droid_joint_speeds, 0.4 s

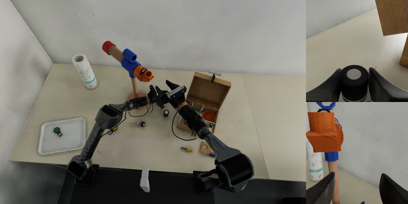R joints 27 83 -45 -23 -34 22, 381 -63 319, 79 62 -3, 62 -79 -3, 55. L joints -28 151 -97 48 -47 -30, 502 -98 47, 48 -86 -21, -87 -49 0, 33. Camera -97 -41 1021, 48 2 -88, 6 -100 1

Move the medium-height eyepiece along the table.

[0.01, 0.09, -0.06, -0.18, -0.28, 0.08, 0.44, 0.00, 0.00, 0.00, 0.00, 0.00, 0.00, 1.00]
